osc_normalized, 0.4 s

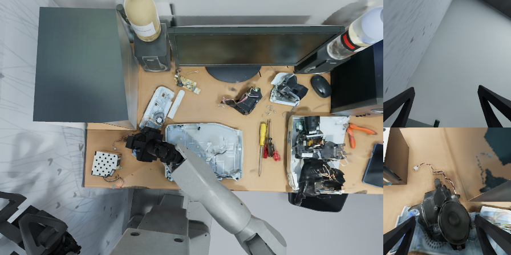R 379 140 28, 10 68 -73, 99 -12 2, 84. L 257 231 556, 68 11 73, -19 -93 31, 90. Camera 411 -58 957, 5 1 -100, 13 -99 0

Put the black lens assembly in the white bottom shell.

[0.003, -0.001, -0.001, 0.005, -0.013, -0.013, 0.06, 0.000, 0.000, 0.000, 0.000, 0.000, 0.000, -0.99]
